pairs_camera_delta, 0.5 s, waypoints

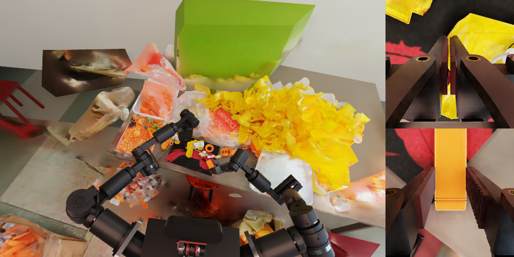R 132 265 1345, -17 22 96, 93 -30 23, 31. L -52 117 1440, -2 55 83, 95 -24 19, 2. Camera 1295, 2 -55 -84

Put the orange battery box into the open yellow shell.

R: position x=-29 y=-45 z=-31 rotation rx=-0.7 ry=+2.9 rz=+6.1 grip=-7 | L: position x=-2 y=+1 z=+2 rotation rx=-0.1 ry=-0.2 rz=+0.0 grip=-2
